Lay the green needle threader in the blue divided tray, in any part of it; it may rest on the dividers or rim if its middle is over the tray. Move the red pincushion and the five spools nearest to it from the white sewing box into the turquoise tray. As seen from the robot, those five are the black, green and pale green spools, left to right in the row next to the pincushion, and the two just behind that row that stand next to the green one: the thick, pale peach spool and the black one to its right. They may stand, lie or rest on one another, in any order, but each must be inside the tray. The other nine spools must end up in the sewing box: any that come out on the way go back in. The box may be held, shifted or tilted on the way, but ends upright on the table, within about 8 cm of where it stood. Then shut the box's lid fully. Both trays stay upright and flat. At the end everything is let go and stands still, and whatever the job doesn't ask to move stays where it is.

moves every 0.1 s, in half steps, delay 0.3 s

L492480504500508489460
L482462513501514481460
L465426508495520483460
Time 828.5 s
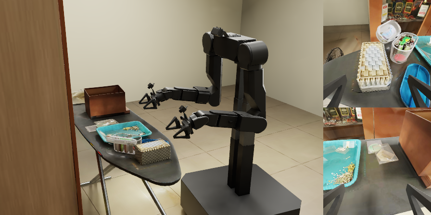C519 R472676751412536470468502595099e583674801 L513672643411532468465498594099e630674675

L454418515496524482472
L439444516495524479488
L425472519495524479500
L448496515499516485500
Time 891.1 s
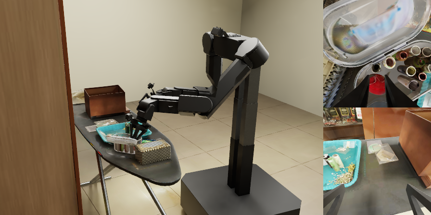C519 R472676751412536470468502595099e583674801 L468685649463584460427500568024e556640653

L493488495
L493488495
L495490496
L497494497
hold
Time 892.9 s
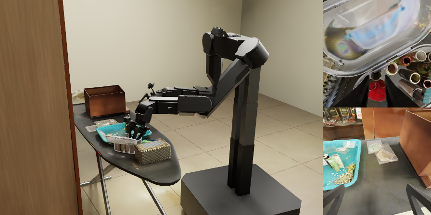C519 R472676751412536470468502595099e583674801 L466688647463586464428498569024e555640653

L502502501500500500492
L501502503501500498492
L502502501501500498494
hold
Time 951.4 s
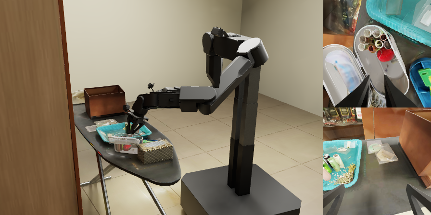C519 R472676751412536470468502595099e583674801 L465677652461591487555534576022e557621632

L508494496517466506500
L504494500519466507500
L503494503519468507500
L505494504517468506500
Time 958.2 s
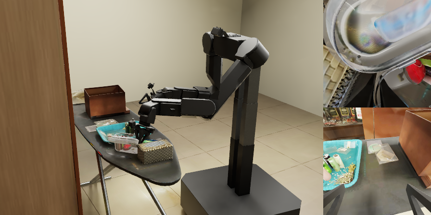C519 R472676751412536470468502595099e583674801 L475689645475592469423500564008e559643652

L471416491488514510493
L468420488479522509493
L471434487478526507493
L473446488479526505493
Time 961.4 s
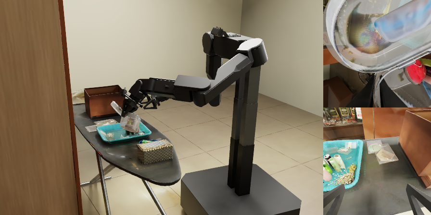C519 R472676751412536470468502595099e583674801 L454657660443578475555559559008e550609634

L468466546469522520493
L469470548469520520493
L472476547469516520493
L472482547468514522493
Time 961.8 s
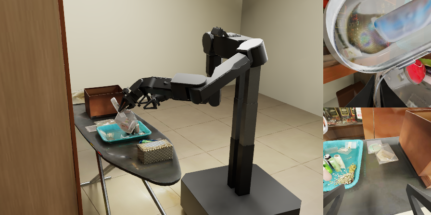C519 R472676751412536470468502595099e583674801 L449654668430565470555576536008e546607638

L475488540468508522493
L480498531470504523493
L489504513482502513493
L498520510486498508493
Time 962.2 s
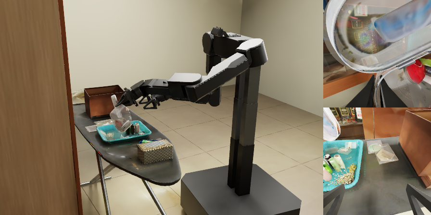C519 R472676751412536470468502595099e583674801 L444651678418546466544589512008e542607645

L498518506484496515493
L498520518484498515493
L500516513491498507493
L499510504493498506493
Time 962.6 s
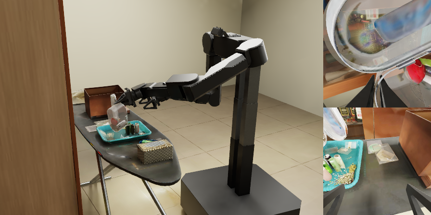C519 R472676751412536470468502595099e583674801 L442650682413530461532595500008e539609651

L499504497492496510493
L501512503492496510493
L503516510492498510493
L503514510490498509493
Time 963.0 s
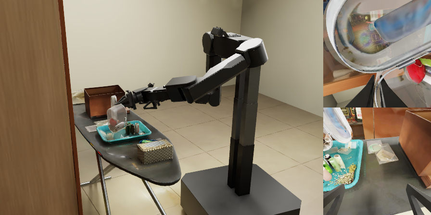C519 R472676751412536470468502595099e583674801 L442652685411521459525597495008e538613656

L501508503493498508493
L499504497e502512505
L498500495
L498500493
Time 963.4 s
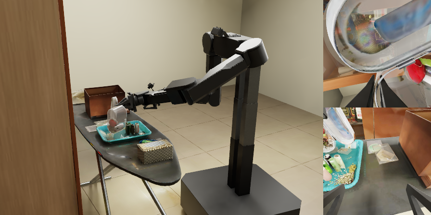C519 R472676751412536470468502595099e583674801 L442655687411513457518598492008e538616659

L496496494
L496496494
L496496494
L496494499
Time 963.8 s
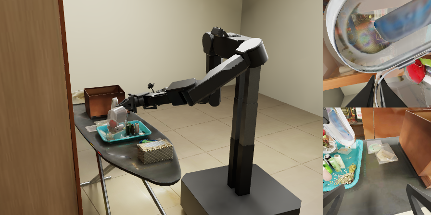C519 R472676751412536470468502595099e583674801 L443656687411512456517598491008e538617660

L498494499
L499496502
hold
L507506511496498511493
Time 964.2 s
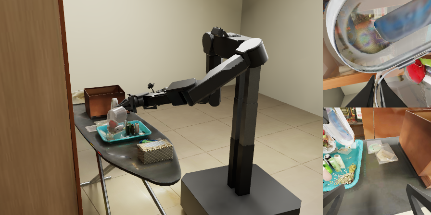C519 R472676751412536470468502595099e583674801 L442656687411511456517598490008e538618660

L514516520490496520493
L515534518495498509493
L519544511492500505493
L517526500489498513493
L511524498491496507493
L515528506492498504493
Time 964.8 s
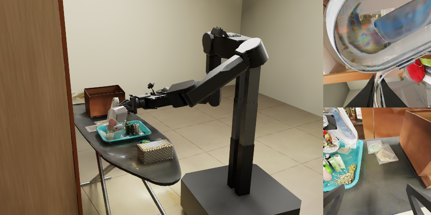C519 R472676751412536470468502595099e583674801 L444656690411499455506599487008e538621665

L515520506493500508493
L513518500494500504493
L513522500493498502493
L513520505494500504493
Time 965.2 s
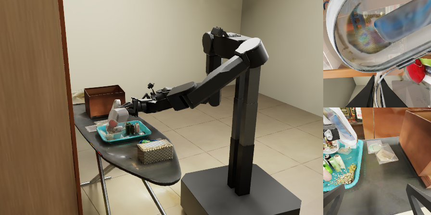C519 R472676751412536470468502595099e583674801 L446658690412490454498598481008e539624668

L514524507495500502493
L512522507
L508514503
L504508501
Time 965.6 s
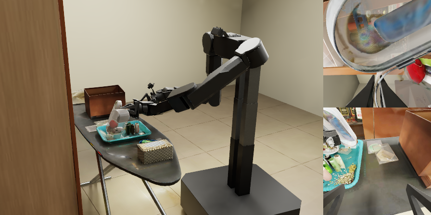C519 R472676751412536470468502595099e583674801 L447659691413485454494597478008e539626669

L504508501
L504506501
L504508501
L503506503e507510498
L502506501
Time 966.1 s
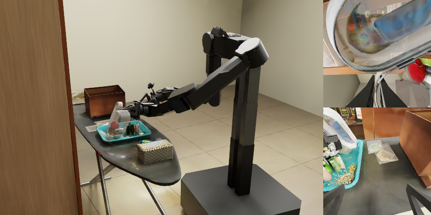C519 R472676751412536470468502595099e583674801 L448661691413484453495597477008e540627670

L502508494
L500500496
L499496497
L499496497
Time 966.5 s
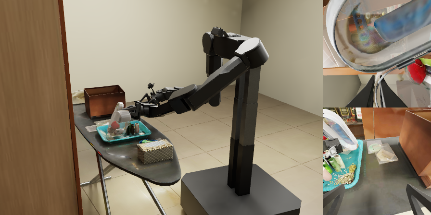C519 R472676751412536470468502595099e583674801 L449662692413484454495597476008e540628670

L499496497
hold
hold
hold
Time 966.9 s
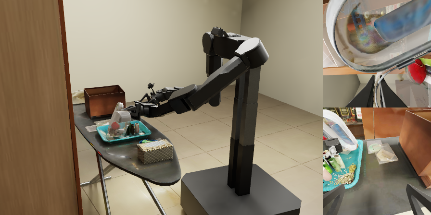C519 R472676751412536470468502595099e583674801 L449662692413484454495597477008e540628670

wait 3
L504500506496500505493
L507500511491500507493
L506510507493500502493
L505512508
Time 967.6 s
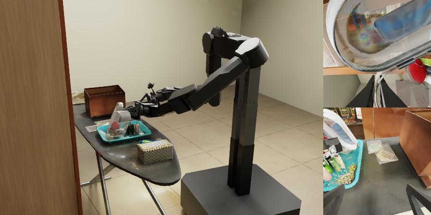C519 R472676751412536470468502595099e583674801 L449661692413483454494597476008e540628670

L504510506
L504508506
L504508506
L504508506
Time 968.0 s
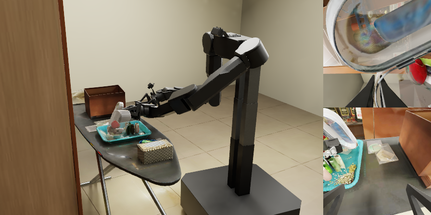C519 R472676751412536470468502595099e583674801 L449661692413480454492596473008e540628671

L502506505
L501504503
L500502504
hold
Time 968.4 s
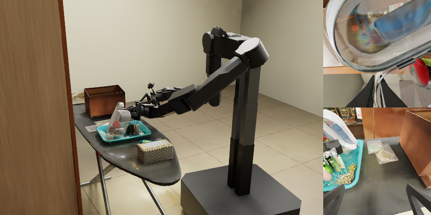C519 R472676751412536470468502595099e583674801 L449661692413480455492596473008e540629671

hold
hold
hold
hold
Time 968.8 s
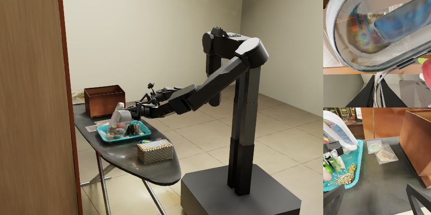C519 R472676751412536470468502595099e583674801 L450662693413480455492596473008e540629671

L483488487510500489493
L469476476522500476493
L464450476525504473493
L467440462520504473493
L470432459518504475493
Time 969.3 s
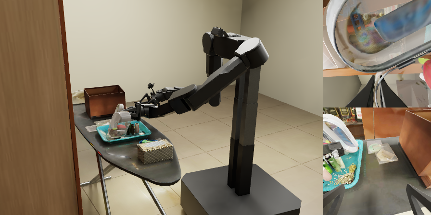C519 R472676751412536470468502595099e583674801 L448664693412489454500597477008e540628670

L474430467517506477493
L482436468521506478493
L490442462524504477493
L500448455527502480494
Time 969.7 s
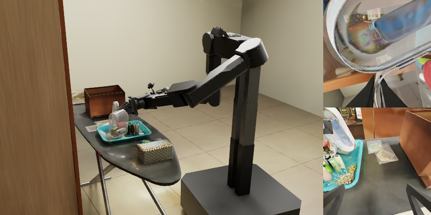C519 R472676751412536470468502595099e583674801 L443660687412519456525596491008e539619659

L503448452529498485494
L509456452529494485494
L511460453531492486494
L513462454530488488494e524496458
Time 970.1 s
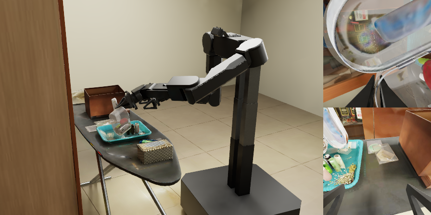C519 R472676751412536470468502595099e583674801 L444656681418544464544589507008e541612649

L513466447528484489494e525502462
L517482453532480488494
L524498453528480487494
L526506452530478488494
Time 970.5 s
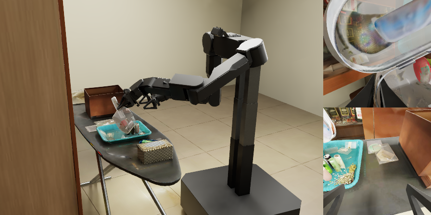C519 R472676751412536470468502595099e583674801 L447653673428562470555578529008e545610642

L525508450528476487494
L521508448528476489494
L519510449529474491494
L520514446529472491494
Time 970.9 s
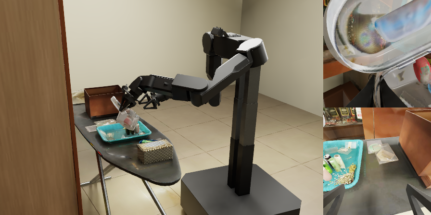C519 R472676751412536470468502595099e583674801 L452654666439575475557564552008e548612637

L522518446527470491494
L521518450528470493494
L518516458527470497494
L518518458524468498494
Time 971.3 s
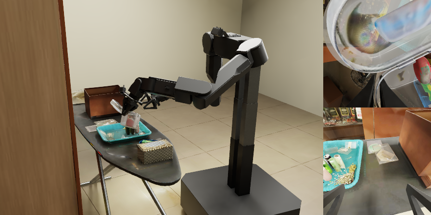C519 R472676751412536470468502595099e583674801 L456657660449584482551547572008e552615635

L516520461526468499494
L516518463523466500494
L516516463520464503494
L514516469518464504494
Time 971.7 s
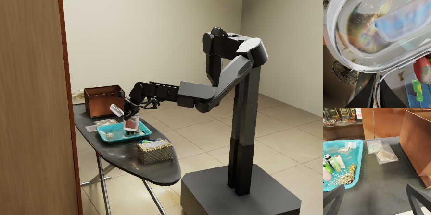C519 R472676751412536470468502595099e583674801 L459661654455588487535531589008e555620633

L513514475515466506494
L510506485510466508494
L506500489507466509494
L502500501507468511494
